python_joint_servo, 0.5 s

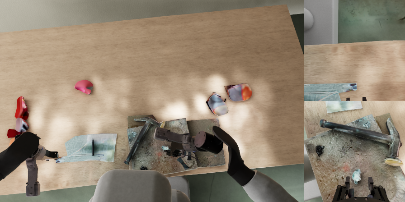R joints 3 53 -30 -127 5 52 49, 281 -104 97, 14 50 -86, 96 -26 1, 38. L joints -97 92 127 -115 52 -50 -44, 249 390 67, 0 0 -100, -6 100 0, 27. Camera 55 -48 1239, 35 1 -94, -3 -100 -2
right.servo_j([0.047, 0.925, -0.522, -2.221, 0.091, 0.906, 0.858])
right.gripper.move(0.038)
left.servo_j([-1.687, 1.599, 2.222, -2.007, 0.908, -0.868, -0.774])
left.gripper.move(0.027)

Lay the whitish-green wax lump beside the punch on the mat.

right.servo_j([-0.007, 0.945, -0.498, -2.235, 0.090, 0.916, 0.828])
right.gripper.move(0.047)
left.gripper.move(0.028)
